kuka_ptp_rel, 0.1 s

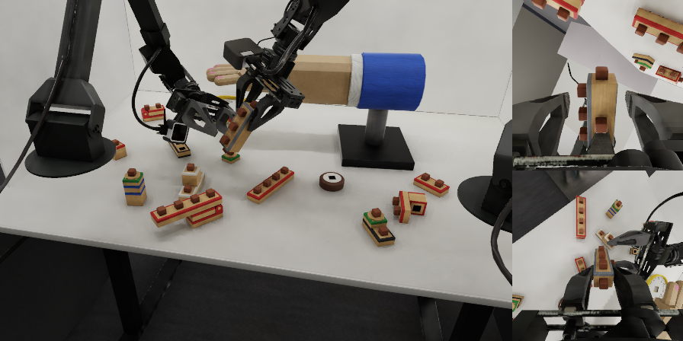R joints 47 14 19 32 45 -113, 236 84 168, -10 46 -88, 65 70 30, 31. L joints -1 36 23 -47 95 -50, 243 137 131, -64 -71 -28, 75 -51 -43, 56. Camera -451 -73 476, 84 17 -52, 20 -98 0

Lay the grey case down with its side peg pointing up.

R: GRIP(0.0)
L: PTP_REL {A1 -0.21, A2 -0.12, A3 0.19, A4 -0.07, A5 -0.34, A6 -0.06}
L: GRIP(57.3)
